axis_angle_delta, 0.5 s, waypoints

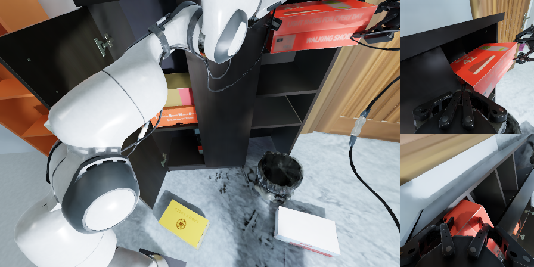R 772 -339 1008, 73 53 -43, -66 35 -67, 70. L 726 -48 1036, 82 -36 -44, -50 -83 -25, 0. Camera 48 2 1218, 64 25 -73, 24 -96 -12

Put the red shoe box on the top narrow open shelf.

right position: 3.1 4.2 -1.1; rotation: -0.01 0.10 1.00 4.6; gripper: 7.0
left position: 3.0 -3.3 -1.4; rotation: -0.71 0.06 -0.70 4.1; gripper: 0.0
